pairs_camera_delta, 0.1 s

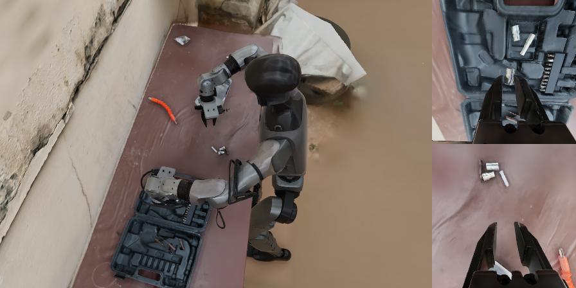R -25 -79 1334, 7 82 57, -98 16 -10, 24. L -170 191 1148, 4 40 92, 97 20 -13, 16. Camera 1119, 1 -56 -83

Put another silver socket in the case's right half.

R: position x=+1 y=+22 z=-11 rotation rx=-2.1 ry=-4.0 rz=-6.6 grip=+1 | L: position x=-6 y=+24 z=+10 rotation rx=-0.9 ry=-3.1 rz=-4.3 grip=-16
